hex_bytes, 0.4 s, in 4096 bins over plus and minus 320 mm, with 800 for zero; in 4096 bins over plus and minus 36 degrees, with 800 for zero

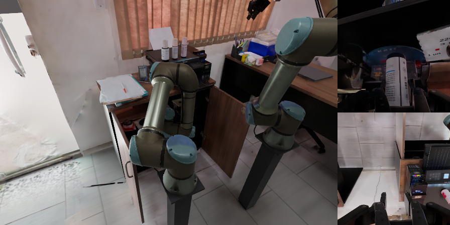R 475 178 1170, -19 91 38, -89 0 -46, 35. L -39 852 1177, -14 53 84, -99 0 -17, 37. Camera 944, 0 59 81, 100 0 0

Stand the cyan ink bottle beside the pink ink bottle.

8008008008008008009A58077EB76087280784AFFF
